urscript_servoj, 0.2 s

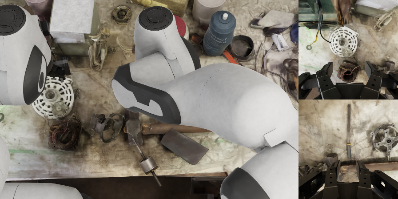R joints 25 -1 11 -145 7 138 -15, 339 8 133, -14 0 -99, -1 -100 0, 34. L joints 3 -35 0 -165 0 130 -58, 321 271 213, 0 1 -100, 29 -96 0, 64. Camera -23 -10 1244, 29 2 -96, 7 -100 0
servoj([0.4312, -0.0118, 0.1859, -2.5370, 0.1300, 2.4049, -0.2598]) # right
rq_move(153) # right
servoj([0.0579, -0.6174, 0.0047, -2.8818, 0.0061, 2.2664, -1.0200]) # left
rq_move(63) # left

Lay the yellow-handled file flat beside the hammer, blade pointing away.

servoj([0.4224, -0.0261, 0.1904, -2.5451, 0.1346, 2.4030, -0.2769]) # right
rq_move(152) # right
rq_move(64) # left
